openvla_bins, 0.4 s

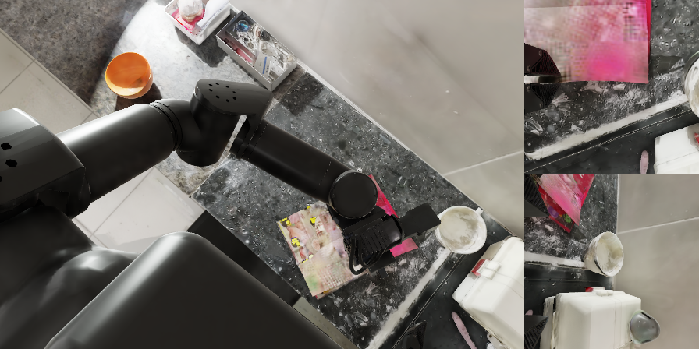R 377 323 712, 45 -59 67, 82 56 -6, 103. L 255 212 810, 25 44 86, 37 78 -50, 8. Camera 903, 0 -17 -99

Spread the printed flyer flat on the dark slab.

128 128 128 128 128 128 255 149 72 92 123 122 70 0
